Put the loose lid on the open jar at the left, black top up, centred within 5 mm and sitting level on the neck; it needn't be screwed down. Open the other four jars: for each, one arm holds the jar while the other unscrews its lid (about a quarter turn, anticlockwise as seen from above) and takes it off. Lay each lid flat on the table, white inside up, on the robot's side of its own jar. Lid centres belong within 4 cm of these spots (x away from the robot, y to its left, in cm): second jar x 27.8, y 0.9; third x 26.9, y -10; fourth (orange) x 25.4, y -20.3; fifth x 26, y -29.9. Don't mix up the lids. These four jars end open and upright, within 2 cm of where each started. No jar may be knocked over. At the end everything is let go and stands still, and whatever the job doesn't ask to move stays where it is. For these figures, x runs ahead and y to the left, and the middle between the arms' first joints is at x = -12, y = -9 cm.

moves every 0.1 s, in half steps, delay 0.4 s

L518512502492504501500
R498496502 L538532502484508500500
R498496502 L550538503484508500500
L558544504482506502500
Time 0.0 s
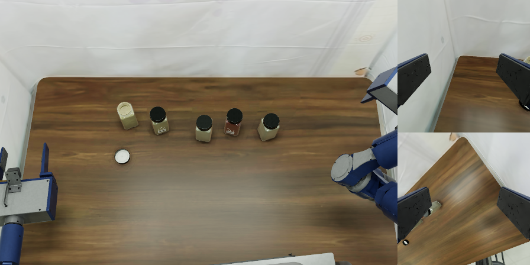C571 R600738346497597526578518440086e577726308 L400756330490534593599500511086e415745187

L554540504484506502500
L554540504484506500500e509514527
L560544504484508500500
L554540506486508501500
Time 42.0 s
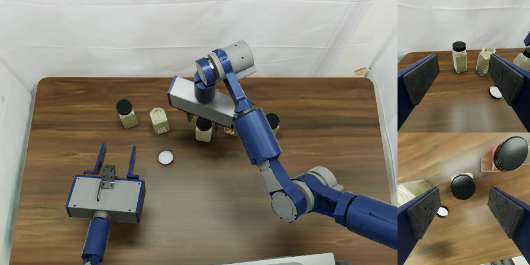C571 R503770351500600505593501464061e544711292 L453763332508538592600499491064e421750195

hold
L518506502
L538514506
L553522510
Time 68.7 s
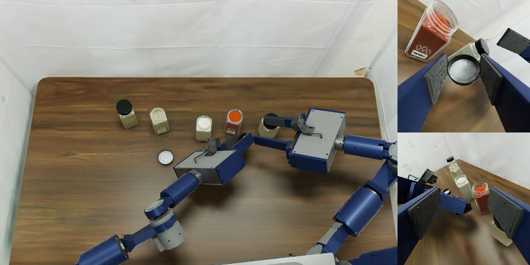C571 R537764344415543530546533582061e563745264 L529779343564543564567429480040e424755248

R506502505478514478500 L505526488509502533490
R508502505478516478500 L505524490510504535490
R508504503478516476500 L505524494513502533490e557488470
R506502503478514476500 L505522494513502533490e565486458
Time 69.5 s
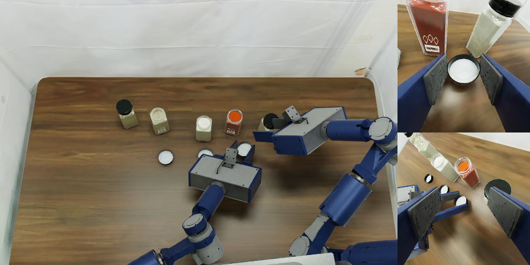C571 R540766345444578526575536556061e555739269 L531790340540559571592476468040e444753240

R506504505476514477500 L502516496
R506502505476514475500 L500514500
R506500505478514476500 L500508500e518492482
R508502505478516478500 L500504500500500500518e523490474
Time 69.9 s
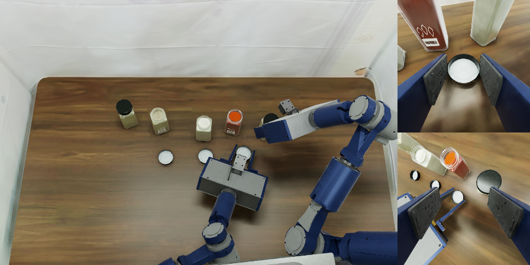C571 R541767346461590517587529540061e553735276 L531795339528561574594499465040e453750237

R506504505478516478500 L502502498498500500518
R506504505478514476500 L498490496498500500511
R506502505478514476500 L499476494
R506502505480514480500 L506476497e527486477
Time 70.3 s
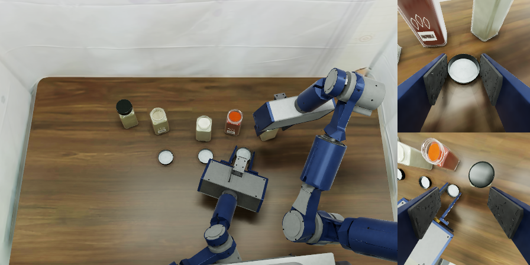C571 R543768346477597506594521527061e552730282 L530798339527561575594500466040e456749234

R505502507482512482500 L512480503e534480479
R505502507489506489500 L515482510506506497511
R505502509 L517486512511510495511
R502502504 L511492509508508497500
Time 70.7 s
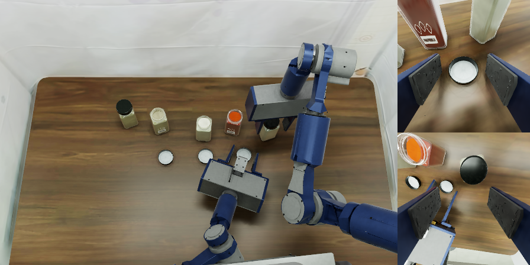C571 R544769347495599489599506512061e551722291 L531795338527561574594500466057e458748231

R502502504 L509492509509508495500
R501502506 L511494511511510493500e493504493
R503502506 L511494511511512495500e495502493
L508496505506506499500
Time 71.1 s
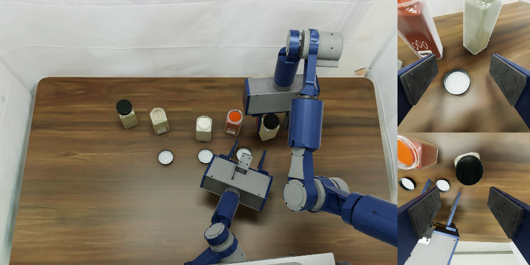C571 R544770348501598482600500508061e551718296 L534791340532557576592499462067e460746229

R502500502 L506496505506506497500
R502500504 L505492507509508495500
R500500504 L507492507508506497500
R500498504 L507494507506506497500
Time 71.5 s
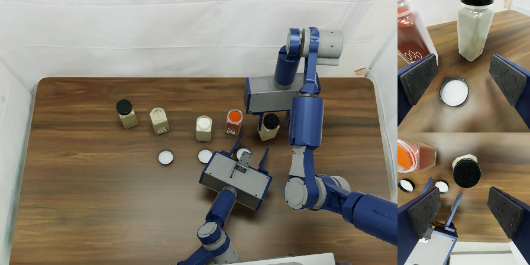C571 R545770349502598482600500508061e552717297 L536790342539551577589499455067e458748229

L505494507506506497500
R503494508 L505490509509508495500
R505488513 L509486511513512493500
R505484515 L509486511508508497500
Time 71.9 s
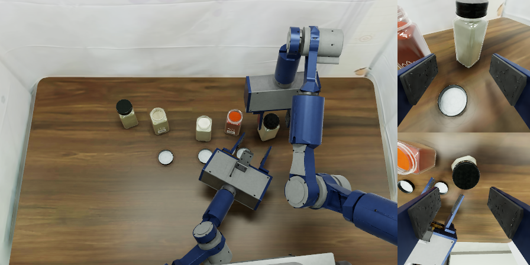C571 R545770350502598482600500508061e552717297 L538788343544545578587499451067e455749230

R502484516 L509486511
R501490510 L505490507
R502498502 L502496502e508496497
Le507496493
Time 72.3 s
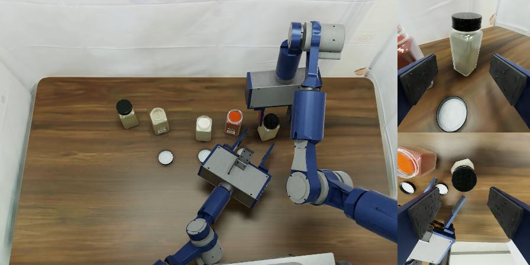C571 R546768352502598482600500508061e552715299 L539786345551538577584499445067e452750232

hold
hold
hold
R498510502 L507506507
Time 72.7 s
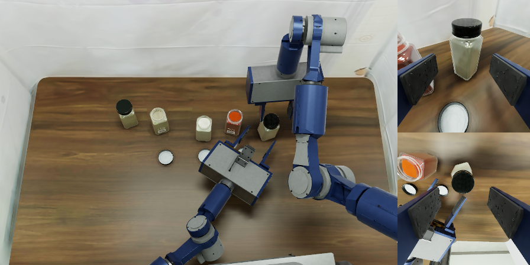C571 R546766354502598483600500508061e553714301 L540785346551538577583500445067e453750233

R498520502 L515510514
R498522502 L516512516
R498522502 L516510520
R500524502 L514508520
R500524502 L514506522
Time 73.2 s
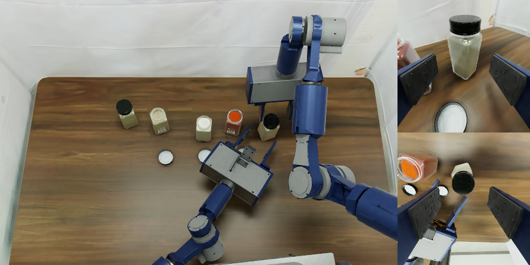C571 R546767354502598483600500508061e553714301 L541786347551538577583500445067e454749233

R500522498 L514508522
R500522496 L514508522
R500520496 L512506517
R500516498 L509502513
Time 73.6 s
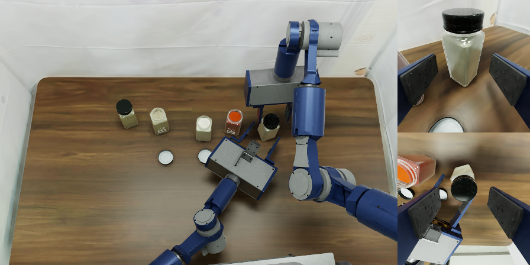C571 R546772354502598483600500508061e554716300 L544788351551538577583500445067e458747237

R500508500500500500460 L503500508502500500460
R500502500500500500460 L502500504500500500460
R498500500500500500460 L500500500500500500460
R500500500500500500460 L500498500500500500460
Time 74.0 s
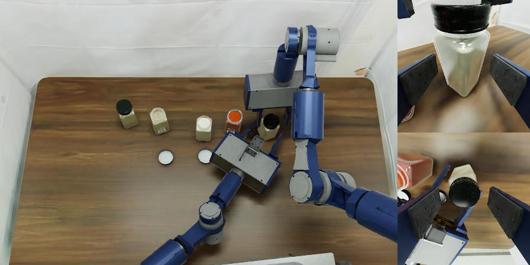C571 R546777354502598482600500508061e554717299 L547790354551538577583500445067e459745243

R500500500500500500460 L500502500500500502460
R500500498500468500490
R502500500500436500490
R504500500500412500490
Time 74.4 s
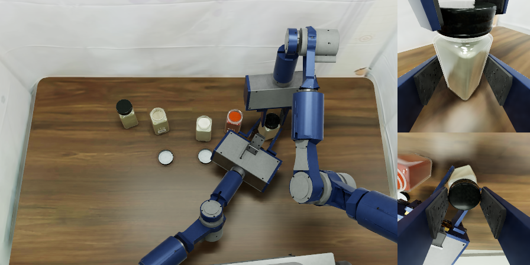C571 R546777354502598483600500508041e554718299 L547790355551538577583499445051e459745245

R502500500500396500490
R502500502500394500490
R504500502500396500490
R502502502500394500490
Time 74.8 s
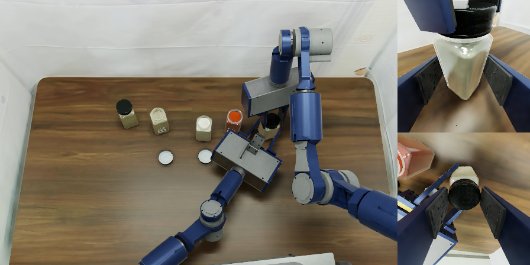C571 R546777354507599485592500540041e556719299 L547790356551538577584500445051e460745245

R502502500500394500490
R502500500500394500490
R500500502500394500490
R500498502500424498490
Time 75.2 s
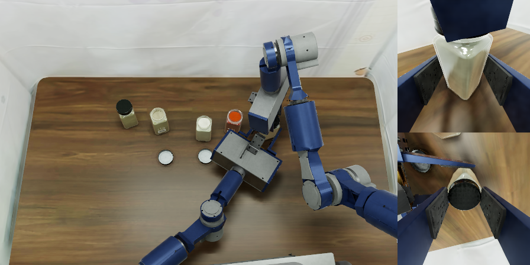C571 R546777354516598494533500594041e563725299 L547790356551538577584500445051e460745245

R502492500500456498490
R502484500500472500490
R500478502500480500490
R498482500500490500490 L498500500500500498518
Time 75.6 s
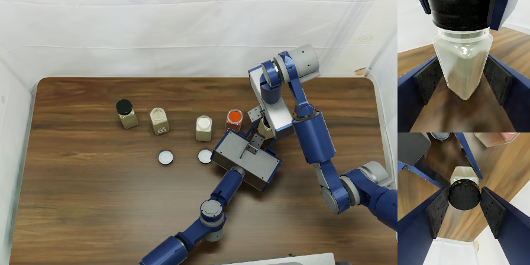C571 R546776355516598507459500591041e573731299 L547790356551538577584499445051e460745245

R498486500 L498500500500500498518
R496490500497506508490 L495492491500500500511
R494490499496512518490 L490486485
R492492499494514521490 L488488481491500485500
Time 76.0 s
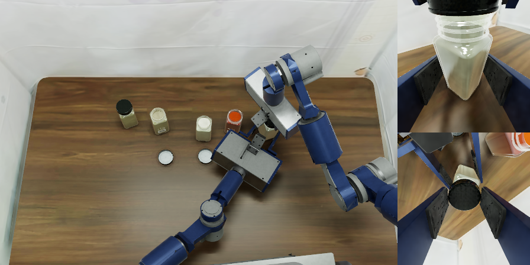C571 R546774354515598509441501581041e577731301 L548790355551538577583500445054e460745244

R492494499494516523490 L490488481487500474500
R490494499494518523490 L488486481485500468500
R490494497492516523490 L486486480483500466500
R490496497494516523490 L486490480483500466500
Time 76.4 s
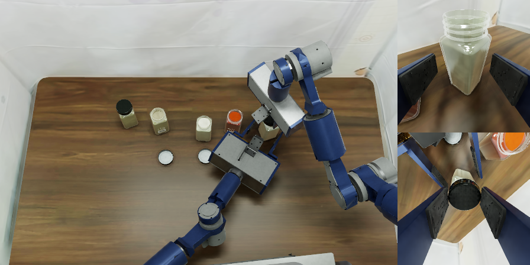C571 R545771354506600507445497584041e577731301 L546788354552537577583499444069e459746240

R488496497493518525490 L488486483483500466500
R488496497492516523490 L486488482483500466500
R488496497492516523490 L484486482483500466500
R490496497494518523490 L486484482483500466493
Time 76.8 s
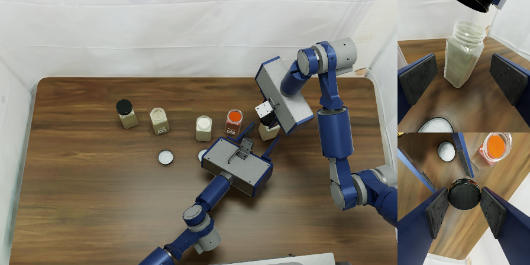C571 R543770354489599502457494590041e577732300 L544785349560533573580473446069e452750237

R488496495494518523490 L486484484483500466493
R488498495493518525490 L485484486483500466500
R488498495493516525490 L484486484483500466500
R488498495492516523490 L483484486483502466500
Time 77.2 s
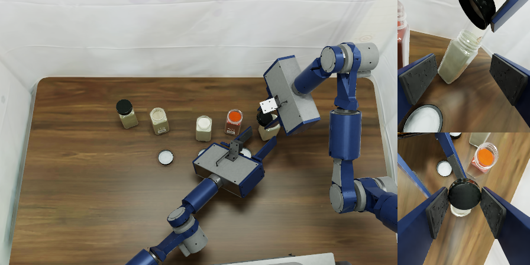C571 R541769353472596499470493595041e577735298 L541782346568525569570448451067e444753236

R488498495492518523490 L483484486482502464500
R490498495494518523490 L483484488483500466500
R490496495493518525490 L483482488483500466500
R489496493491516525490 L481482488483500466500
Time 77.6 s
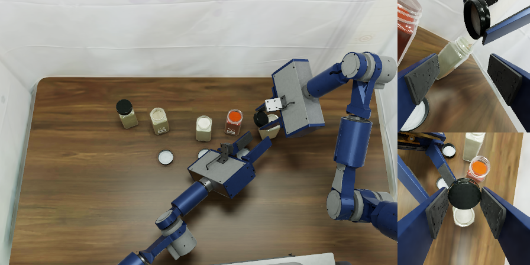C571 R538769352454589499484494599040e576738294 L538778343573515566553426459062e439755234

R489496493492516523490 L481482490483500466500
R490496495494518523490 L483482492483502466500
R490498495494516523490 L483482494483502466500
R494500495497510514490 L490490499490500481500
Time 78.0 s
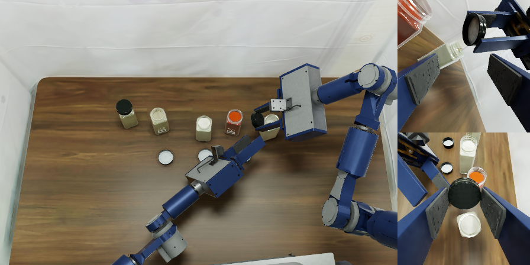C571 R536768351439579501498498600040e574740289 L535774341576504565532410469062e434756233

R496498496497510512490 L492490499492500483500
R494496495494512516490 L488486499488500477500
R494496495494510516490 L488488499490500479500
R494496497497508512490 L490490501490502481500
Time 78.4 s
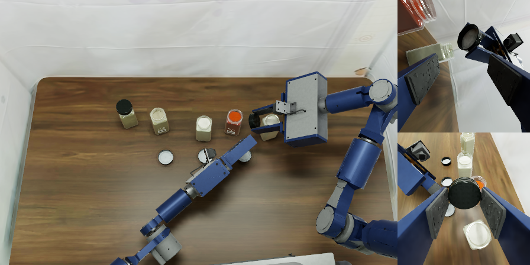C571 R534767350427568505510503599040e571742284 L531770339576494565509403479062e432756232

R496496498497508512490 L490490503490502481500
R496498498497506510490 L489490505492500481500
R496498498497506508490 L494490503492500483500
R493492493498504504490 L491488507488502477500
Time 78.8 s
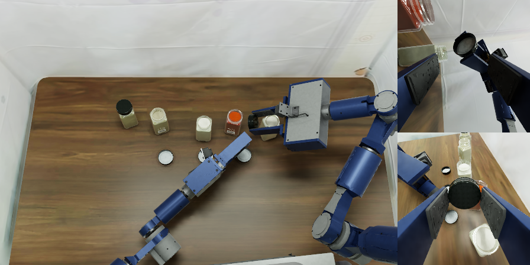C571 R533767349421561509517508598040e569743281 L529768339574487566495401486062e432756232

R489486489 L487484513485502468500
R487486487 L484484514485500468500
R487486487 L486482515487500470500
R493492491 L493488507492502483500e495500512
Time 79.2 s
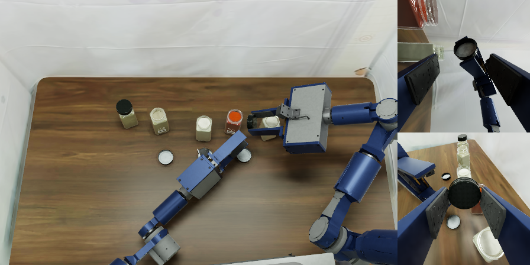C571 R532766348418556512521511597040e567743278 L527767340572482567481402494062e432756233

R498498498 L498496502e489502507
hold
hold
hold
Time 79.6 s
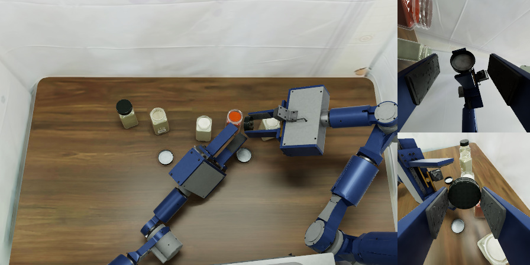C571 R530763346418555512521511597040e565743277 L524763343567473569461408503062e433756235

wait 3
L508500505
L517500512
L518498516
L518494516
L515494514
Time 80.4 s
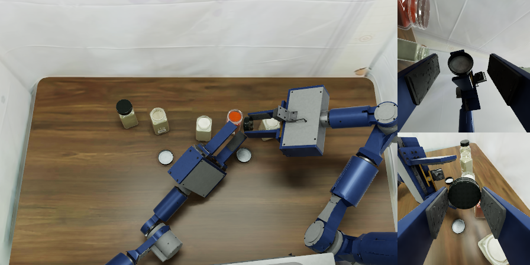C571 R529762346418555512521511597040e565743276 L524763344567473569459409504062e432756236

L511494511
L505498507502500500460
L502500502502500500460
L500500500500500500460
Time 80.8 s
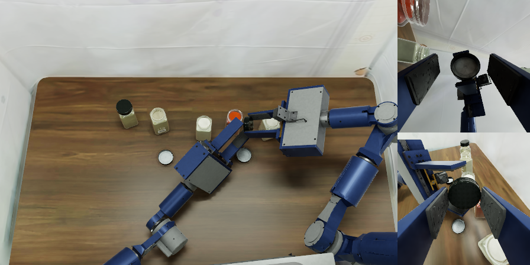C571 R529762346418555512521511597040e565743276 L528763346568473569460409504062e435755240

L500500500500500502461
L500500500500500500461
R500500500502500500517
R500500500500500500517
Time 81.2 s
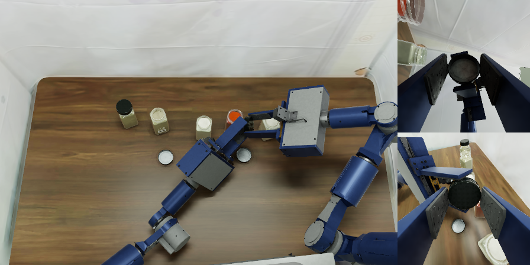C571 R530763346418556512521511597040e565743276 L529762347568473568459409504040e436754242

R506494499500500500512 L496510500505500515490
R514490497 L494520499509502527490
R510494499 L500526496511504531490
R504498500 L507526495510504535490
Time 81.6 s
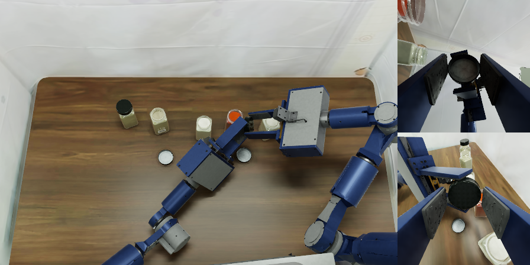C571 R530763346418556512522511597051e565743276 L529762347568473568460409504040e436755241

R502498500 L511524495512504535490
R504496500 L513526493512504535490
R504498500 L515526493512504537490
R504498500 L515522493512504535490
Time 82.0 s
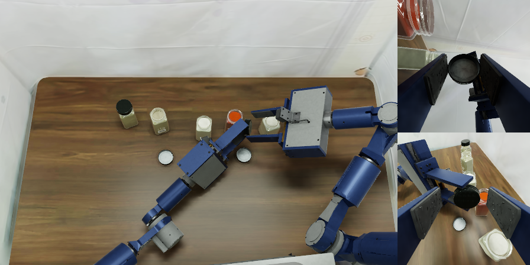C571 R531762345418555512521511597058e566743277 L529766347573482566478403498040e432755241

R504498500 L517522494512504535490
R502498500 L517520494512504535490
R502498500 L517520494512504535490
R504496500 L517520494512506537490
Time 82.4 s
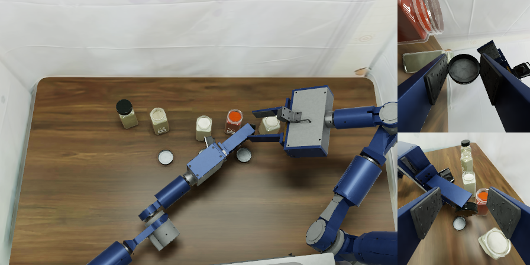C571 R532761345418555511521511597058e566743277 L532771346578497563505401489040e429756241

R504496500 L517520494512506537490
L517520494512504535490
R502498500 L517518494512504535490
R502498498 L517518494512504535490
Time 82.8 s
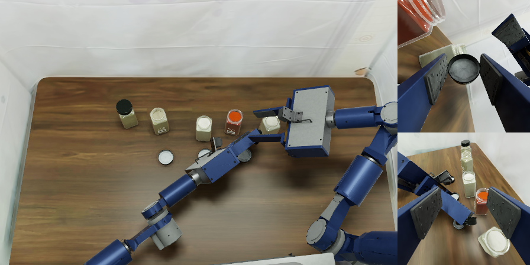C571 R532761345418555511521511597058e566743277 L536776344578513561531407480040e428756243

R504498498 L519518496512504535490
R504498500 L519518494512504535490
R502498500 L519516494512504535490e542494498
R502498500 L519518494512504535490e556494486
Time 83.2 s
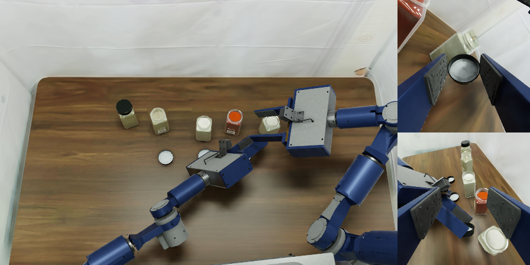C571 R533760345418555512521511597058e566743278 L539781343575529560555422470040e428755248

R504496500 L521520492511504533490
R504496500 L517518494512504535490
L517518494512504537490e562486482
R502498500 L517518494512504535490e571484471
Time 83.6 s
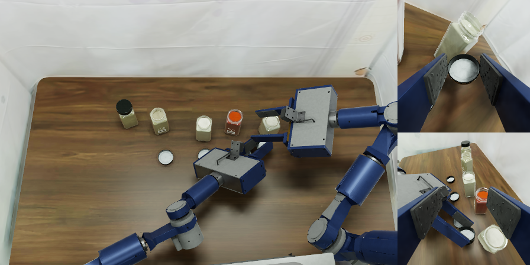C571 R533760345418555512521511597058e567743278 L542785342566542562572443461040e433753251

R502496500 L519520490511502533490
R502496500 L517520494512504535490
R502498500 L514518497511504531490e560476484
R502498500 L510520497509502529490e561474476
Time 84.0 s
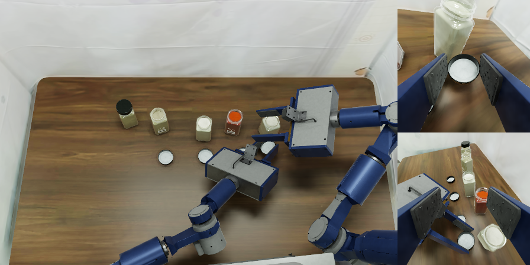C571 R534759345418555511521511597058e567743278 L546789341555553564583469454040e444751249

R504496500 L509520495505500515490
R504496500 L504516498
L500512500e518494480
R502496500 L502508500e523492472
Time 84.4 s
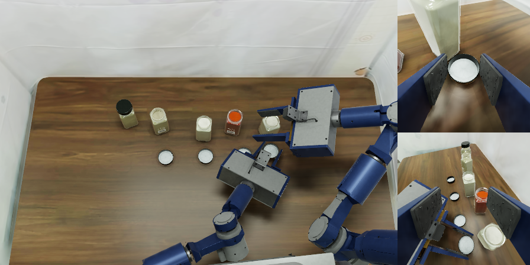C571 R534759345418555511521511597058e567743279 L549794340542560568587495451040e456747247

R502496500 L504504496498500500518
R502496500 L502500498500500500518
L498492496500500500512
R500496500 L497486494e517494468
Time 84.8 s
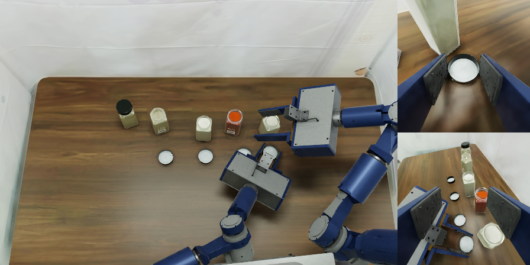C571 R535758345418555512521511597058e567743279 L548797340539561569587500451040e460745244

R500498500 L498490496e522490466
R502498502 L501490494
L500488496
R500498500 L500488496
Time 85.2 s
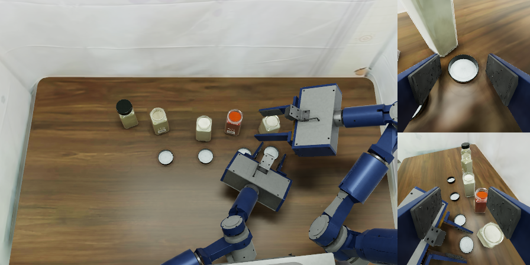C571 R535757345418555512521511597058e567743279 L549796339539561569587500450058e462744241

L500492496e514492479
R500498500 L500494496e516490478
L500492496
R500498500 L500490498
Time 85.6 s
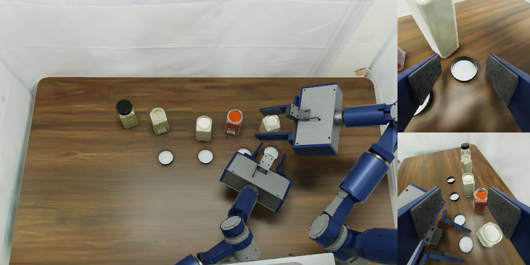C571 R535757345418556512521511597058e568743280 L548794339539561569587500451058e465743237

L500492500
R500498500 L502494498
L502496498e511492487
R502492500 L500492498e512492485
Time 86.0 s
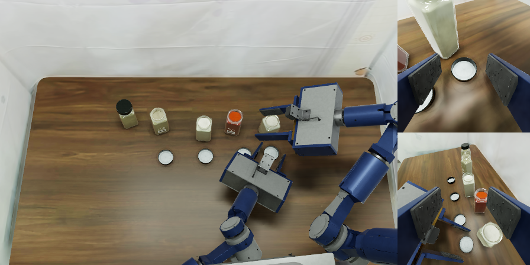C571 R535757345418555512521511597058e568743280 L548792338539561569587500451058e467742234

R502492500e502498504 L500494498e496502500
R502490500 L500492500
R504488498 L500488500
R504484500 L500486498
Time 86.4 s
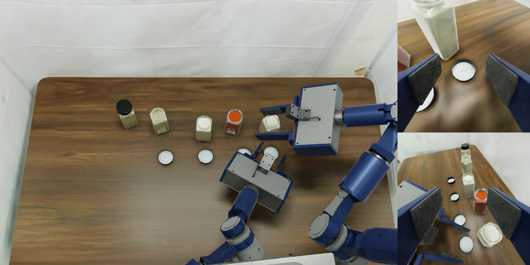C571 R535756345418555512521511597058e568743280 L548791338539561569587500450058e468741233

R502490500 L500492498
hold
hold
hold
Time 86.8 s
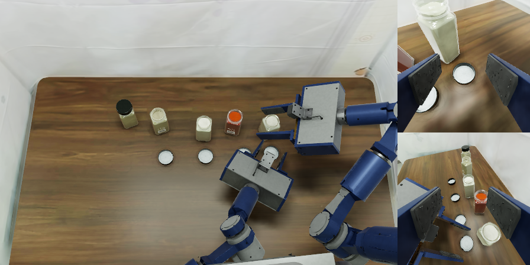C571 R536754345418555512521511597058e568742281 L548788338539561569587500451058e468741232

hold
hold
hold
hold
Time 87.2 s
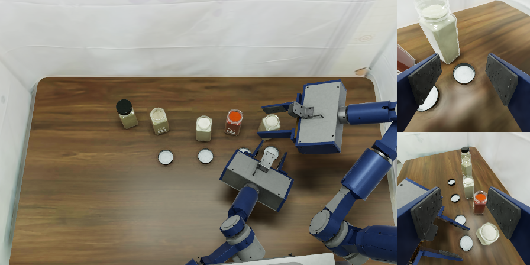C571 R536753345418555512521511597058e568742282 L548787338539561569587500451058e468741232

hold
hold
hold
hold
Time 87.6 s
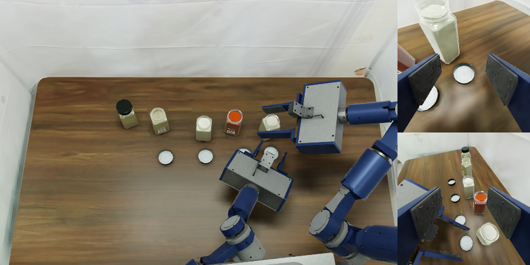C571 R536753345418555512521511597058e568742282 L548787338539561569587500451058e468741232

hold
hold
hold
hold
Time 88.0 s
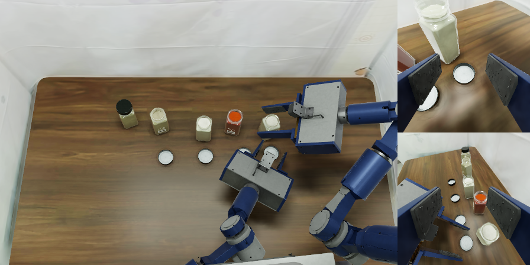C571 R536753345418555512521511597058e568742282 L548787338539561569587500451058e468741232

done
